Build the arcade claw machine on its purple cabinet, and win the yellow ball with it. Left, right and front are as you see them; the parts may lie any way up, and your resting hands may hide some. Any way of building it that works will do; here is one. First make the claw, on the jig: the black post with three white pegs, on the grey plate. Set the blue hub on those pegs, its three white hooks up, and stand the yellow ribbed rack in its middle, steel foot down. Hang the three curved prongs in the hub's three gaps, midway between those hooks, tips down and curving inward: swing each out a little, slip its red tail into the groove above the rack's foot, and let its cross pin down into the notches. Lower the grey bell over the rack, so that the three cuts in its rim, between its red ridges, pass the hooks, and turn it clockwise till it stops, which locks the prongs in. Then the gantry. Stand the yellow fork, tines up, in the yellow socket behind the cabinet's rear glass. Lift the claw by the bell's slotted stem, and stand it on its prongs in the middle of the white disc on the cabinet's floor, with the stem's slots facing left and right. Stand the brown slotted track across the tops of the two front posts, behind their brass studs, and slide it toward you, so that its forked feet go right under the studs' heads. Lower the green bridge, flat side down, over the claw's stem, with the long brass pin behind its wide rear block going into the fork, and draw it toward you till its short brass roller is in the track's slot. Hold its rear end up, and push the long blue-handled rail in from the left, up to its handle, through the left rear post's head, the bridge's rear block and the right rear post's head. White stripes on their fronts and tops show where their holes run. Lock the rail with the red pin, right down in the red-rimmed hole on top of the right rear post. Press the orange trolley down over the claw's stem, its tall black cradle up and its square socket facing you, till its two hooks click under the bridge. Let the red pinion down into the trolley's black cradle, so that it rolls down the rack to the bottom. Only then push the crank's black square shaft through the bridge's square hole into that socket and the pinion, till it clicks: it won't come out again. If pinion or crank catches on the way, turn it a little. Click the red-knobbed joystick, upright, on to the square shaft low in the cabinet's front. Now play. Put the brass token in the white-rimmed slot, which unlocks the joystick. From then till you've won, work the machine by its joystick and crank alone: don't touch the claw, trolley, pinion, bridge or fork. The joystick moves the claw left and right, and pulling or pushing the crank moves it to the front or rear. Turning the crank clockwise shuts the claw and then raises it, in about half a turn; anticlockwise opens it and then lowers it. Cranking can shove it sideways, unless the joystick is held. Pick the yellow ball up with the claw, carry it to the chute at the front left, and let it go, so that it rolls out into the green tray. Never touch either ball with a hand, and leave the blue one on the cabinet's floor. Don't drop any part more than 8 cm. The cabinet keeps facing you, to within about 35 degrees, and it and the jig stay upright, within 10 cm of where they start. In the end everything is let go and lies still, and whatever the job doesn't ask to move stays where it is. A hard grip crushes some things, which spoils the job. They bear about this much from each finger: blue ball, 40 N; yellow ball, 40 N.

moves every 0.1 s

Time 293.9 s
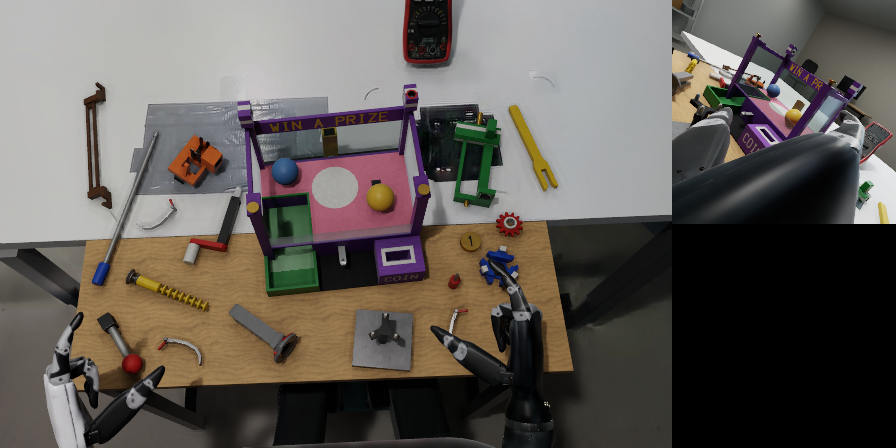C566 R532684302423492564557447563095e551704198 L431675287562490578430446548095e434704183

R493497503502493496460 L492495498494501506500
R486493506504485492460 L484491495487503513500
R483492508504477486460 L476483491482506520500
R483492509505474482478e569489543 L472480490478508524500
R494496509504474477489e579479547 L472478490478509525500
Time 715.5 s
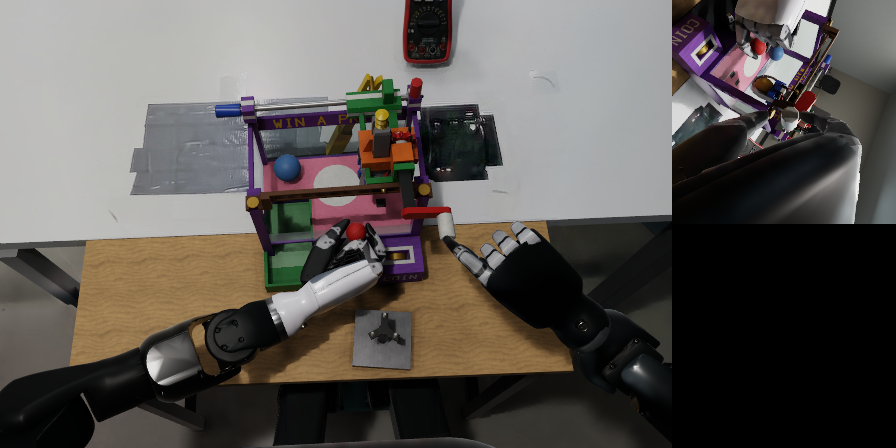C566 R527662312434537565449414496030e608671240 L500690330520502598598500480020e412676265

R489492500 L487500500500500494490
R485492502 L486500500500500494490
R483492502 L486501500500500493490
R483491502502501502500 L486502500501499493490e496516482
R484491502502501502500 L486503500500499494490e498519479
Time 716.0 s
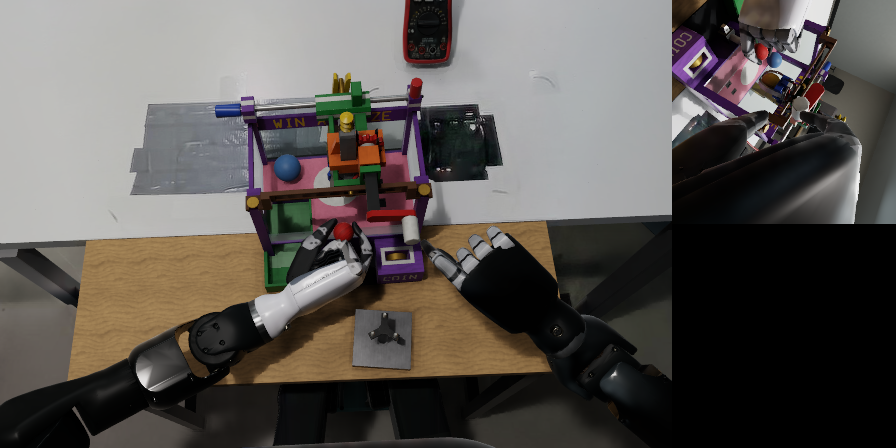C566 R521663311435538566448415498030e605674241 L496689329520499598597490480019e410679261

R484490502502501502500 L486504499500499493490
R484491503502501502500 L486505499500499493490
R483491502503501502500 L487506499500499494490
R483491502503501502500 L488506499500500494490e504518480
R483490502502501503500 L489507499500500494490e507521477
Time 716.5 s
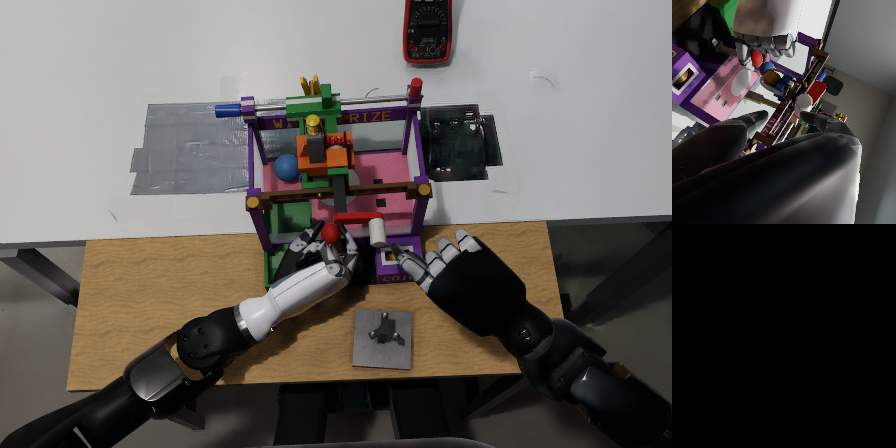C566 R512663310435538566448415497030e600678244 L491688329520495598595479479018e410685255

R484490503502501503500 L488508499499499494490
R484491502502501502500 L488509499499499494490
R484491502502501502500 L487509499499499495490e507515482
R483490502502501502500 L488510499500499495490e510517480
R483490502502501503500 L488511499499499494490
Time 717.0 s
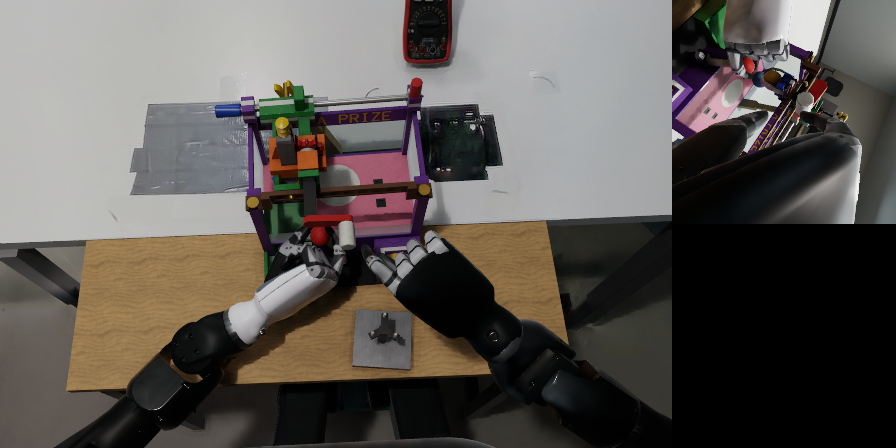C566 R503663310435538566448415498030e593681248 L486689329519492598592467479017e415693247

R484491502502501503500 L489512498499499495490
R484492503502501502500 L490512498499499496490e516516481
R491492504502501502500 L490511498e512513484
R497491504502501503500 L491511498
R501492504502502502500 L492512498
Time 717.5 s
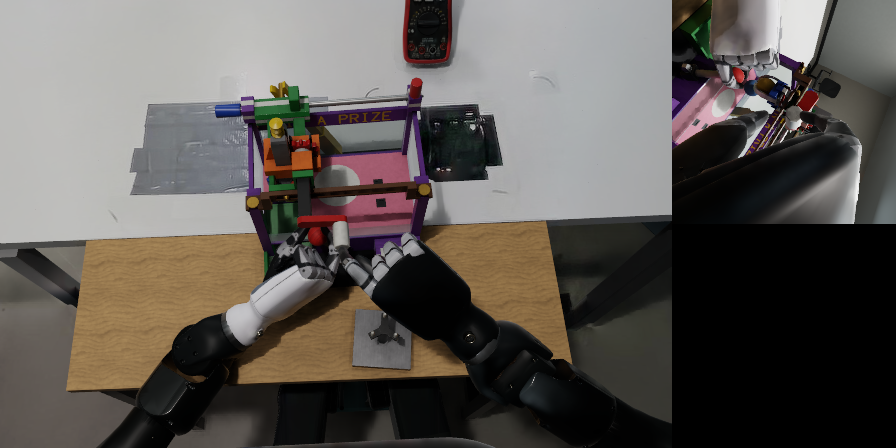C566 R498663309434538565448415497030e588683250 L486689329519490598589461479016e420697243

R502493504 L492512498
R502493504 L492512498
R503493504 L492512498
R502494503 L492512498
R501496501 L492512498
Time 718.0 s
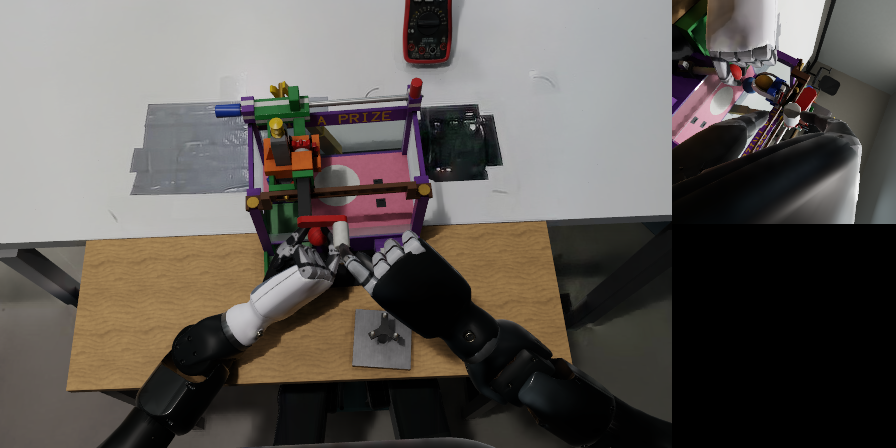C566 R498662310435537566449414497030e588683250 L485689329519490598589460479016e420697243

R501497501 L492512498
L492512498
L492511498
L492511498
L492512498
R497500504 L496507499499499502514
R494500508 L500504499499500502510
R494500507 L501503499499500502508
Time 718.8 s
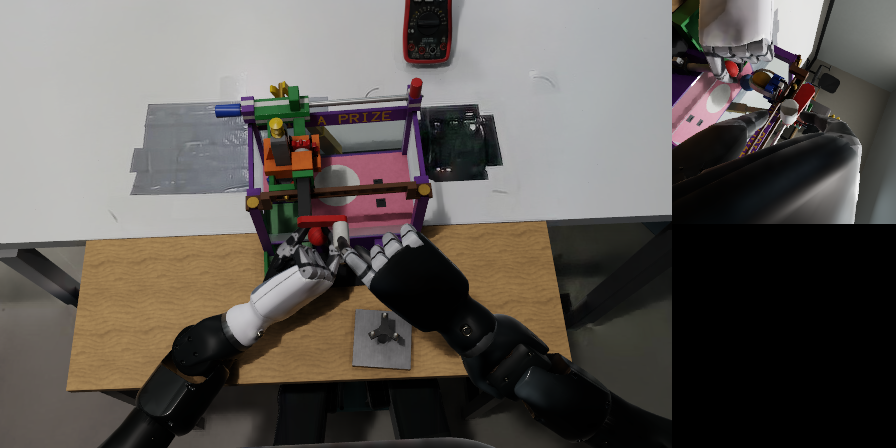C566 R497661311435536567449414497030e587683251 L486689329519490598589461479018e420697243

R494501506 L501503500e510507492
R495502506 L502502500e513508491
R495502506 L501501500
R496502505
R496501502 L503502498
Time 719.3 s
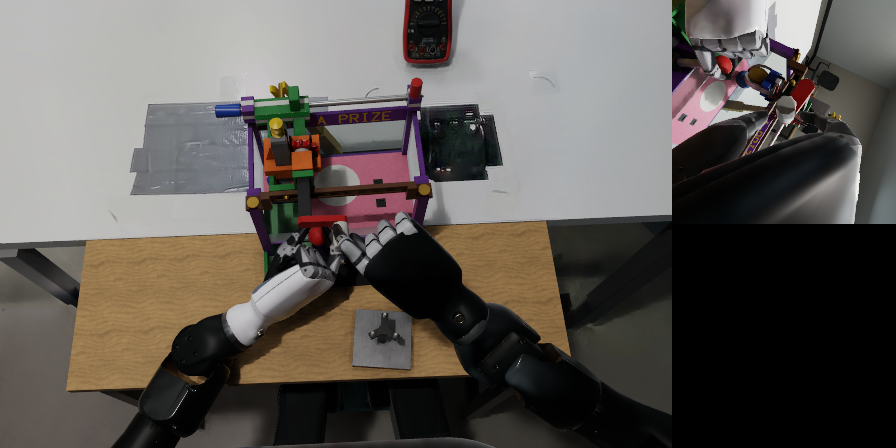C566 R496661315436535568450414497030e585683253 L486689329519491598590462479018e423699241

R497502499 L505503496
R498502498 L504503497e508505494
R498503498 L503504498e507504495
R498502498 L502504498
R498502498 L502504498
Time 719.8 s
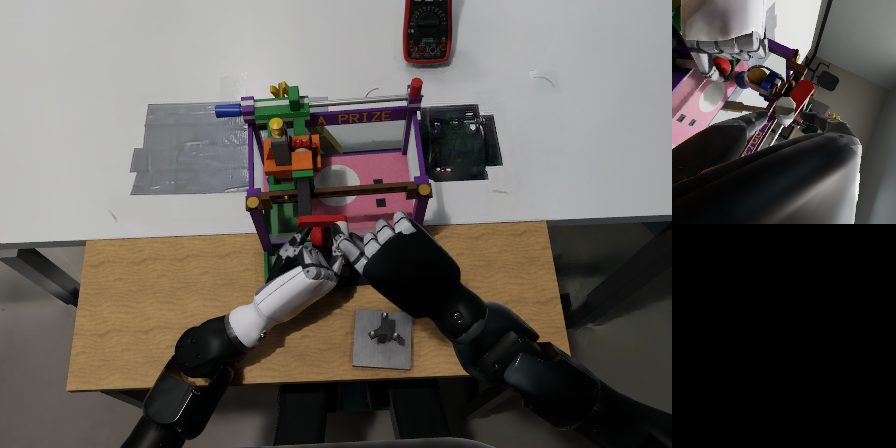C566 R496661315435535568450414497030e584683254 L486689329518491598590461480018e425700240

R499502498 L502504498
L502504498
L502504499
L502504499
R500500500500500500467 L502504498
